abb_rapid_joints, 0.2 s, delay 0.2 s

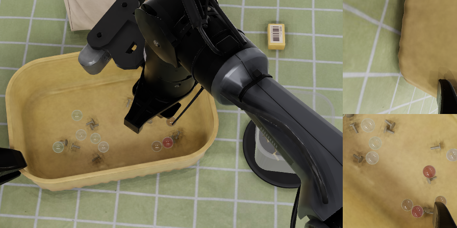R joints 38 134 -117 2 71 -21, 388 15 64, 7 11 -99, 84 -54 0, 21. L joints 8 102 -35 -83 52 52, 299 186 65, 40 -71 -58, 28 -50 82, 13. Camera 14 -15 865, 40 2 -91, 4 -100 -1
T_ROB_R: MoveAbsJ [38.2,134.3,-117.0,1.8,70.7,-21.1], vmax, fine, tool0;
T_ROB_R: g_MoveTo 21.3;
T_ROB_L: MoveAbsJ [8.3,102.1,-35.1,-83.0,52.2,52.5], vmax, fine, tool0;
T_ROB_L: g_MoveTo 13.0;

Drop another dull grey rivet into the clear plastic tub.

T_ROB_R: MoveAbsJ [38.9,136.4,-117.6,1.4,70.3,-20.2], vmax, fine, tool0;
T_ROB_R: g_MoveTo 22.9;
T_ROB_L: g_MoveTo 11.5;
